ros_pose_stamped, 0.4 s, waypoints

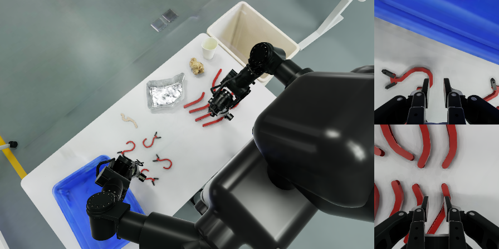R 265 -188 45, 2 -17 -99, -100 -9 0, 29. L 319 290 51, 1 1 -100, 97 24 1, 23. Camera 112 169 1121, 19 -18 -96, -67 -74 0
right_pose: {position: {x: 0.2655, y: -0.1881, z: 0.0447}, orientation: {x: 0.734, y: -0.674, z: 0.064, w: 0.055}}
right_gripper: {position: 0.0288}
left_pose: {position: {x: 0.3190, y: 0.2904, z: 0.0515}, orientation: {x: 0.616, y: 0.788, z: 0.004, w: 0.001}}
left_gripper: {position: 0.0232}

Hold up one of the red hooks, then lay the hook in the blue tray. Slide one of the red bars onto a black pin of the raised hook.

right_pose: {position: {x: 0.2468, y: -0.1816, z: 0.0405}, orientation: {x: 0.733, y: -0.675, z: 0.061, w: 0.057}}
left_pose: {position: {x: 0.3107, y: 0.2769, z: 0.0390}, orientation: {x: 0.617, y: 0.787, z: 0.001, w: 0.000}}
left_gripper: {position: 0.0223}
